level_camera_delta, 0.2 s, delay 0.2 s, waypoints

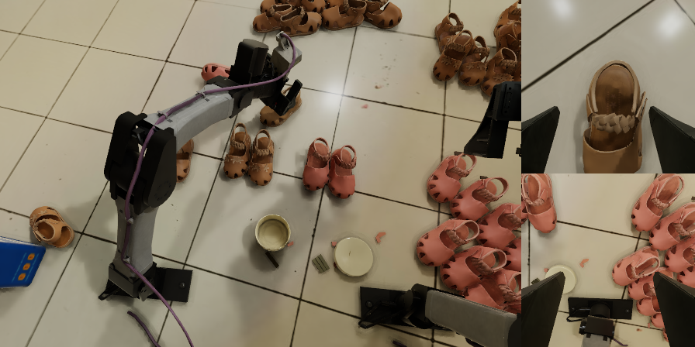R 363 403 185, 1 88 47, 100 2 -7, 86. L 31 635 476, 64 57 51, 63 0 -78, 86. Camera 707, -5 94 34, 100 5 0

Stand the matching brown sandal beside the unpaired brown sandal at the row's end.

R500500499499500499501 L518509518502499500501
